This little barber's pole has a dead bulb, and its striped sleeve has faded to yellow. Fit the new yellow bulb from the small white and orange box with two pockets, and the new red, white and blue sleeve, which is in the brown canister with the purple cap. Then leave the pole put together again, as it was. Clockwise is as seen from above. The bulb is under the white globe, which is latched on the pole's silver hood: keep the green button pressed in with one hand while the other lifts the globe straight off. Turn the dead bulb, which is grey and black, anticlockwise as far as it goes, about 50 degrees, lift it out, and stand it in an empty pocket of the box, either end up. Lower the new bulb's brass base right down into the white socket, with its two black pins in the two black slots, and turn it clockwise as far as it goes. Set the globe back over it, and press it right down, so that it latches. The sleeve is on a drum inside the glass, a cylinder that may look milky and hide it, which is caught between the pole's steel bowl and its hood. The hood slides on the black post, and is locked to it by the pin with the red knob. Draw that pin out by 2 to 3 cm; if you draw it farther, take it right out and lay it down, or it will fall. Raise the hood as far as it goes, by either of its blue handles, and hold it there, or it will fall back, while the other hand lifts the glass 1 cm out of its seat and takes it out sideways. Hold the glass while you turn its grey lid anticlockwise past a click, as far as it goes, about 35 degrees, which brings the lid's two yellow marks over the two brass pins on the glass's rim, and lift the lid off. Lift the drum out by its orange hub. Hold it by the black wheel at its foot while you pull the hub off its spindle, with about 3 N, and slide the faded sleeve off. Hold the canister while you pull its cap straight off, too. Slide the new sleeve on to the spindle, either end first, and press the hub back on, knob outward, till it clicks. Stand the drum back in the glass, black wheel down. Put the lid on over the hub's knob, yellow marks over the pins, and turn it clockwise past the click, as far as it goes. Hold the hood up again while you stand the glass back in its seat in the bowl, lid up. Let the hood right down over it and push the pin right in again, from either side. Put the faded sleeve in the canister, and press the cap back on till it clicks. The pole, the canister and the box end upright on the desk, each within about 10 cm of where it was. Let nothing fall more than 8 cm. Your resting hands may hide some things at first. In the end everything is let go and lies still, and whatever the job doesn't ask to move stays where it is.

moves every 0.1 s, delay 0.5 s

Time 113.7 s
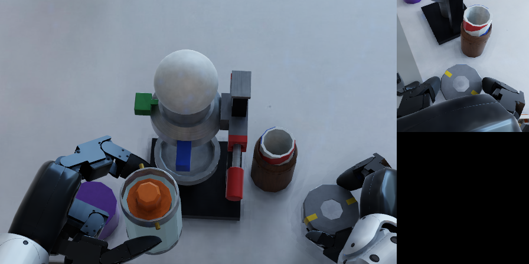C563 R541703334448579531551500586061e563654278 L490666320597524505494502600052e460672258

hold
hold
hold
R500504500501500500490
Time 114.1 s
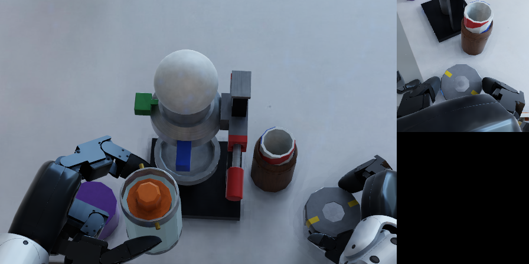C563 R541704333449580530550500586061e563654278 L490666320597524505494502600052e460672258

R500509501502500500490
R500511501
R501511499
R501507499
R500504499
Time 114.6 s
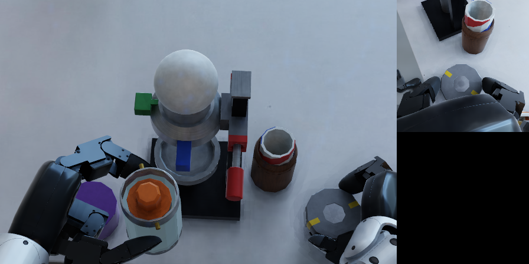C563 R541704333449581530550499587061e563654278 L490666320597524505494502600052e460672258

R499503498
R499502499
R499502499
R499502499
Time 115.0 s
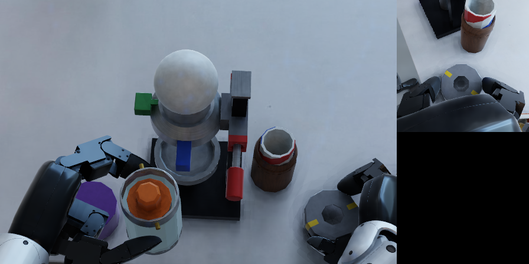C563 R541707334450580532550497586061e561655278 L490666320597524505494502600052e460672258

R500502499
R500502499
hold
hold
hold
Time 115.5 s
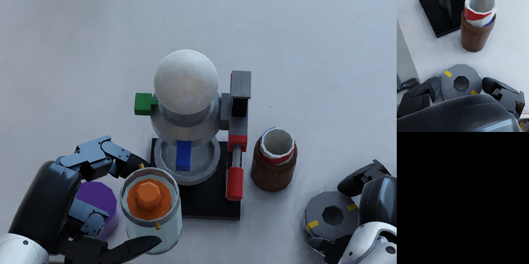C563 R541707334450580532550497586061e561655278 L490666320597524505494502600052e460672258

hold
hold
hold
hold
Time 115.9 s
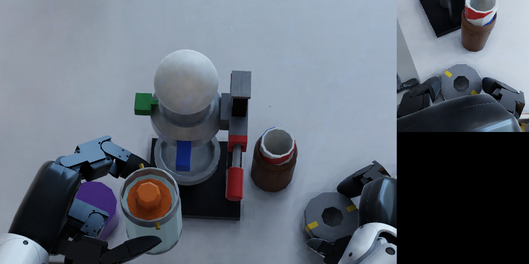C563 R541707334449580531550498586061e561656277 L490666320597524505494502600052e460672258

hold
hold
hold
R500500500500500500514
R500499500500500500507
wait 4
R501499500500500500520
R501498500500500500520
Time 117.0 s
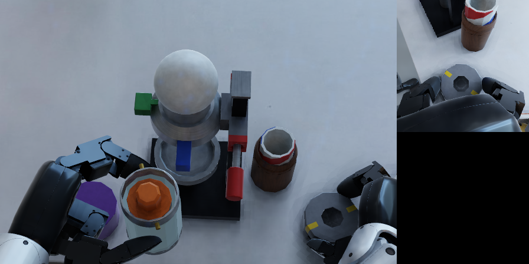C563 R541707334449580531550498586062e561656277 L490666320597524505494502600052e460672258

R506487497500500500517
R512476493500501500512
R506459490500494501505
R494448488500487502500
R484440488499479501496
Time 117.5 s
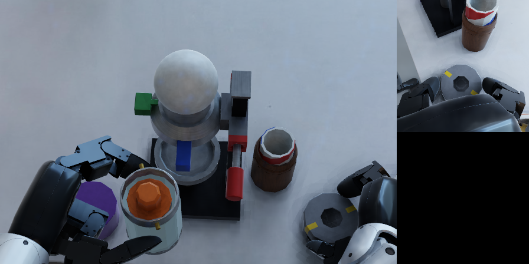C563 R541707333449580531550498587070e563655277 L490666320597524505494502600052e460672258

R472437488499474502500
R466439487498472502490
R464443486498471501491
R458451486498471501487
